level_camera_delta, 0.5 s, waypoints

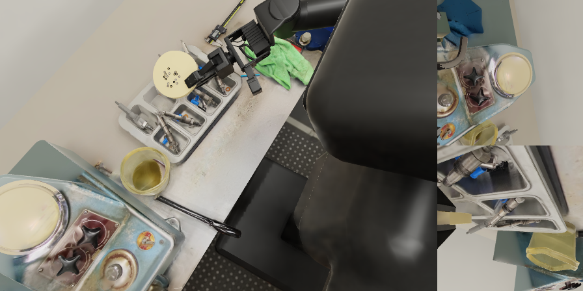R -76 639 381, -85 32 -42, -21 -93 -29, 14. L -216 410 -212, -53 56 63, 77 1 64, 107. Camera 726, 0 96 29, 100 0 0

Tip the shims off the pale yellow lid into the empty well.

R498492498511501492486
